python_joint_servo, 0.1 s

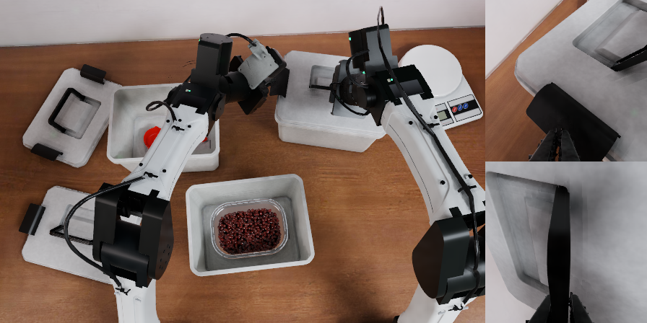R joints 10 113 100 -45 -5 109, 492 -145 176, 50 17 -85, -87 17 -47, 7. L joints -18 124 101 -19 31 30, 525 -14 168, 45 -69 -57, -86 -50 -7, 0. Camera 82 26 913, 33 3 -94, -3 -100 -4
right.servo_j([0.178, 1.972, 1.739, -0.787, -0.087, 1.900])
right.gripper.move(0.007)
left.servo_j([-0.306, 2.169, 1.764, -0.323, 0.549, 0.518])
left.gripper.move(0.000)

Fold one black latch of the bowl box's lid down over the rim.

right.servo_j([0.180, 1.984, 1.744, -0.777, -0.073, 1.902])
right.gripper.move(0.000)
left.servo_j([-0.323, 2.185, 1.750, -0.296, 0.522, 0.494])
